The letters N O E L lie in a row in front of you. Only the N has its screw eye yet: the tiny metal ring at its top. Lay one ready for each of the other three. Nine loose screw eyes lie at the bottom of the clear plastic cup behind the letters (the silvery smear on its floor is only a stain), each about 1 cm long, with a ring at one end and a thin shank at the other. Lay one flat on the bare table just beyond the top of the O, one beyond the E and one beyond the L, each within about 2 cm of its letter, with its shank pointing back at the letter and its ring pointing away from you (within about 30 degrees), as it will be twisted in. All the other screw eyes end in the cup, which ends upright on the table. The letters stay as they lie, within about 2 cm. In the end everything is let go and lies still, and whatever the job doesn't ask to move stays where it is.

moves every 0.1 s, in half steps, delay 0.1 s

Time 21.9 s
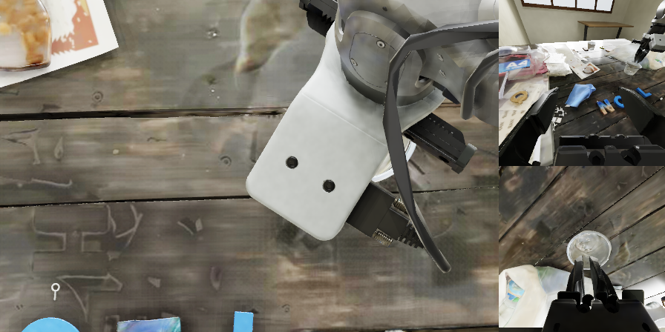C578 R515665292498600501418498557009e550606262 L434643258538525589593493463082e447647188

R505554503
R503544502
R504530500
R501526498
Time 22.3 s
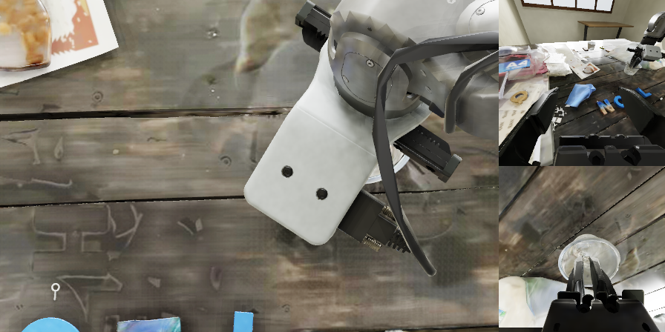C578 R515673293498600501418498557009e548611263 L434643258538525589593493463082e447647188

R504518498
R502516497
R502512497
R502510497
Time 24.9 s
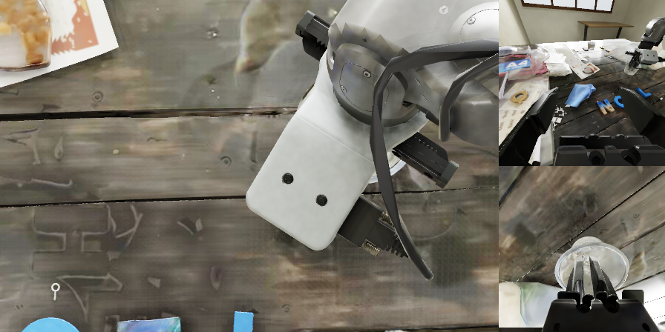C578 R515676293499600501418498557009e547613263 L434643258538525589593493463082e447647188

hold
R500502500
R500504500
R500504500
R498506499
R500506500
R500506500
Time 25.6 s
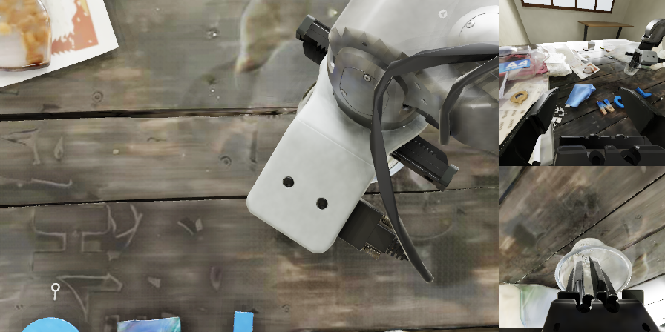C578 R515677293499600501418499557009e547613263 L434643258538525589593493463082e447647188

R500506500
R500506500
R500506500500500500495
R500506500500500500495
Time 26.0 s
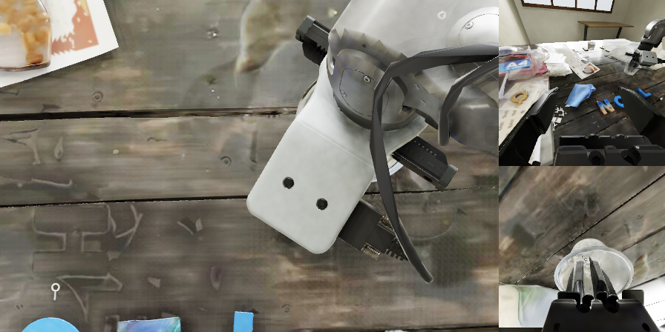C578 R516677293499600501418499557007e546613263 L434643258538525589593493463082e447647188

R498506499500500500495
R498506499
R498506499
R499506497
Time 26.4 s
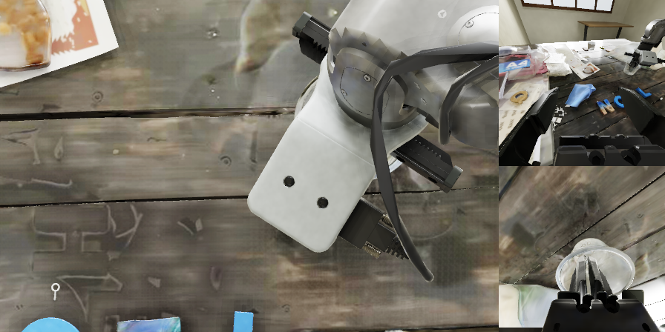C578 R516677293499600501418499557004e546613263 L434643258538525589593493463082e447647188

R499506497500500500505
R499506497
R498498499
R499490497
R499480497
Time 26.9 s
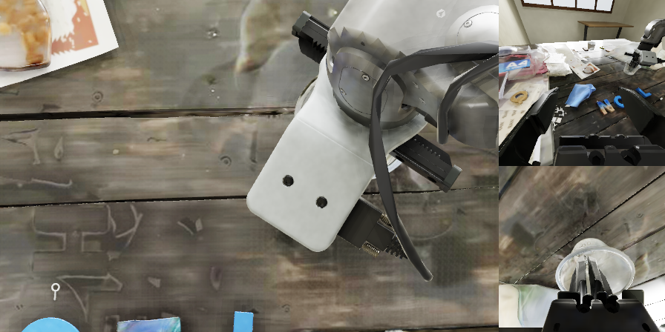C578 R516677293499600501418499557004e546613263 L434643258538525589593493463082e447647188

R500470500
R498474503
R496484502
R495492501
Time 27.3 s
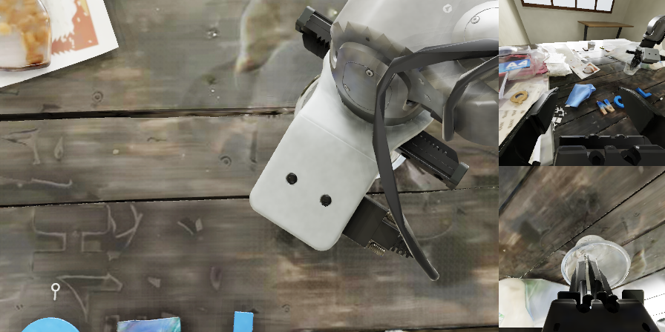C578 R516675293500600501418499557004e547612263 L434643258538525589593493463082e447647188

R495492501
R496492502
R496492502
R495492504
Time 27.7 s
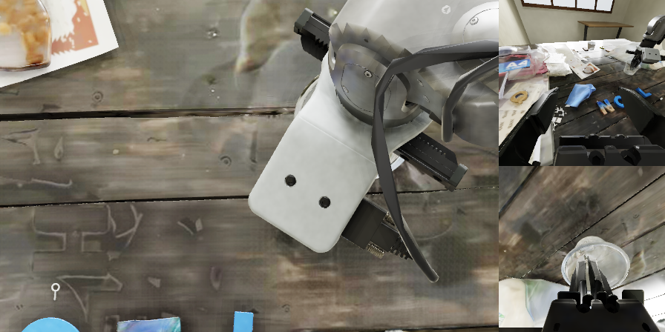C578 R516675292500600501418499557004e547611263 L434643258538525589593493463082e447647188

R495492504
R495492504
R495494501
R496494502
R495492504
R495492504
R495494504
R496494502
R496494502
R496494502
R496492502
R495492504
R495494504
R496494502
R495496501
R496496502
R496496502
R495496501
R495472501
R493450500
R470428484499494502500
R448420466499488502500
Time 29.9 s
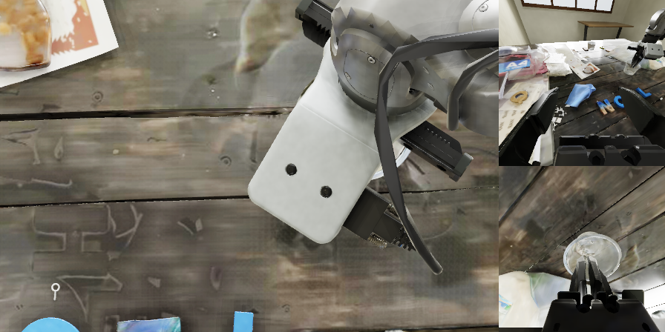C578 R516669293500600502418499557004e548609263 L434643258538525589593493463082e447647188

R416452438499484502500
R397486419499484502500
R384512409497486501500
R381516411499486502500
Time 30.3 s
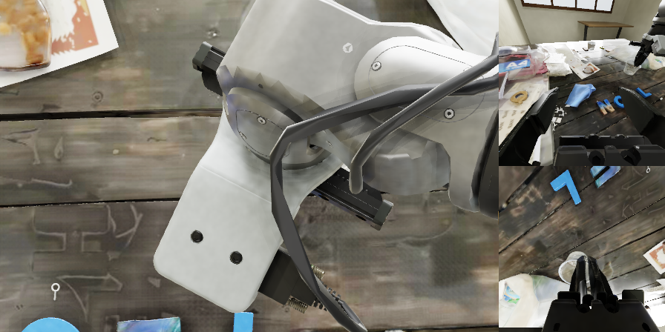C578 R501663282500600501412500548004e543605264 L434643258538525589593493463082e447647188

R406532431501490503500
R431548451502492501500
R463554476
R484554492503496499500
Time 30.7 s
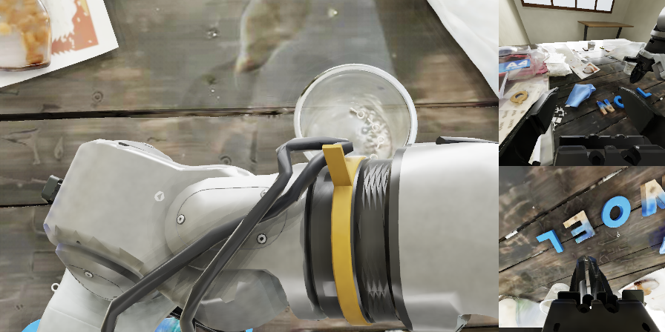C578 R485669269499600499409499540004e530608264 L434643258538525589593493463082e447647188

R497542505
R497534501
R499524502
R500520500
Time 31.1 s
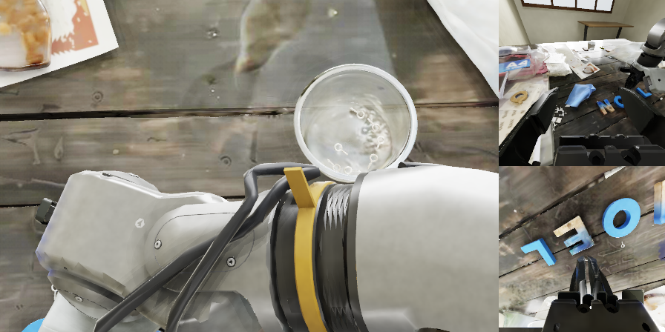C578 R484676269499600500408499540004e528613263 L434643258538525589593493463082e447647188

R498514499
R498512499
R498506499
R498504499
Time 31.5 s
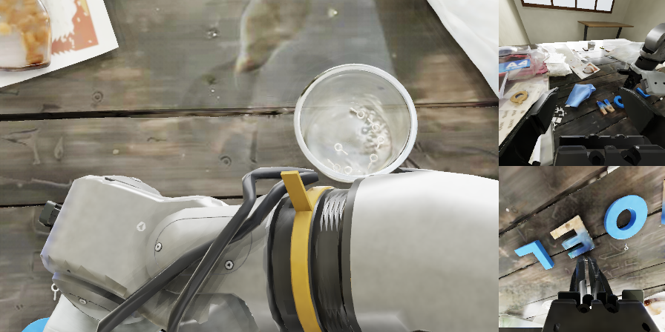C578 R484678269499600501408499540004e527614263 L434643258538525589593493463082e447647188

R499504497
R499504497
R499504497
R498502499
R498504499
R498502496
R498502499500500500514
R499504497500500500506
R499504497
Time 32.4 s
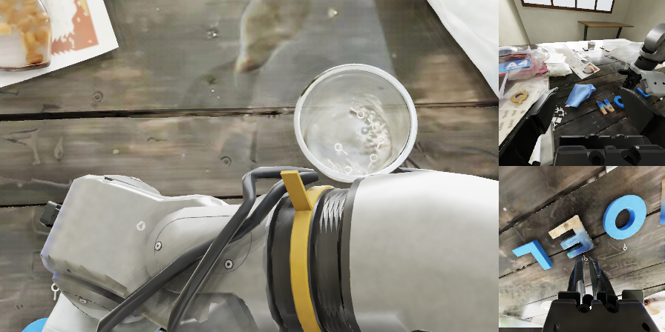C578 R484678269498600501408498540010e527614263 L434643258538525589593493463082e447647188

R502504497
R499502497
R499502497
R499504497
R499494497
R499488497
R499462497499494502500
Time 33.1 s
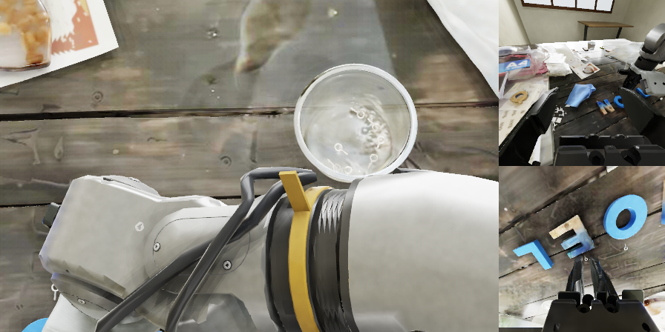C578 R484678269499600501408499540010e527613263 L434643258538525589593493463082e447647188

R498440499499490502500
R518416513497472505500
R538408526497456505500
R572430551498444508500
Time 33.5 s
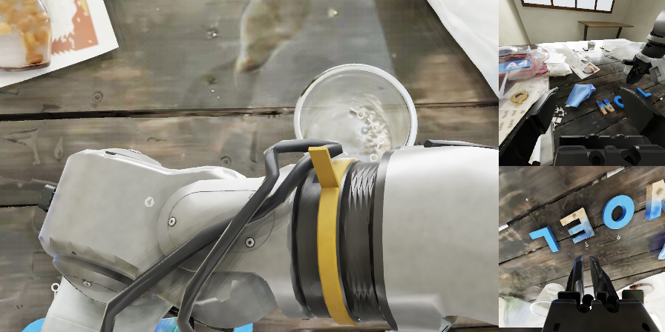C578 R487667272499600502405498532010e531608264 L434643258538525589593493463082e447647188

R589458561498438508500
R597484571499440506500
R595494571500444507500
R574500556500456504500
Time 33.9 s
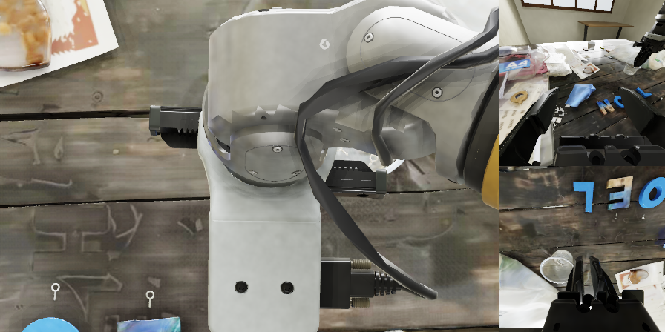C578 R502661283495600500400495500010e542604264 L434643258538525589593493463082e447647188

R564502546500466504500
R544502531501476503500
R535502523499482502500
R519500514500492500500
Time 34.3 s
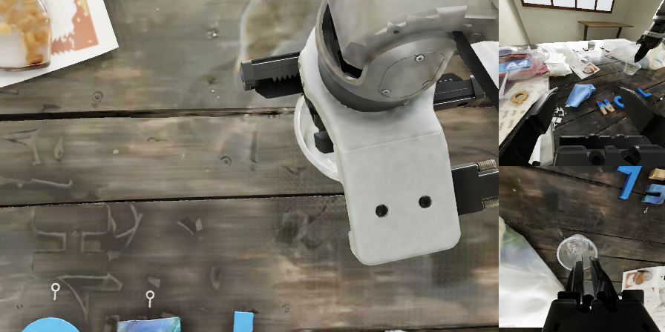C578 R512662290492600498402492480010e542606264 L434643258538525589593493463082e447647188

R510500506
R504498500
R503498502
hold
